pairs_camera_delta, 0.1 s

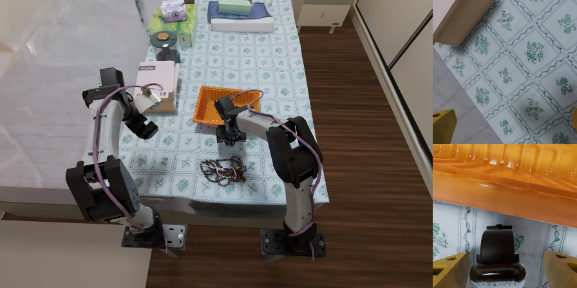R 55 -24 960, -4 22 97, 100 -6 5, 58. L -256 -80 804, 8 11 99, 73 67 -13, 94. Camera 843, 0 -52 -85

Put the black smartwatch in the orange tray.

R: position x=+2 y=+5 z=+6 rotation rx=-0.1 ry=+1.3 rz=-0.4 grip=-1 | L: position x=+0 y=+0 z=+0 grip=+1
